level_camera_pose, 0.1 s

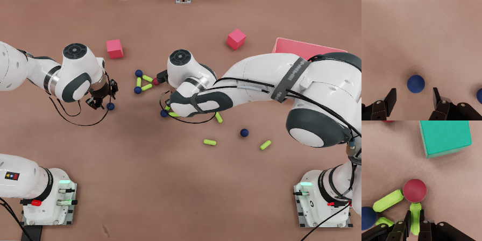R -7 1010 464, 0 100 -1, 86 0 50, 17. L -318 970 459, 0 100 0, 70 0 72, 60. Camera 1032, 0 93 36, 100 0 0
R498753366500600499586500550017 L421742365500600500570500572060

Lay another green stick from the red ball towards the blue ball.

R498753366500600499587500550000 L420742365500600500570500572060
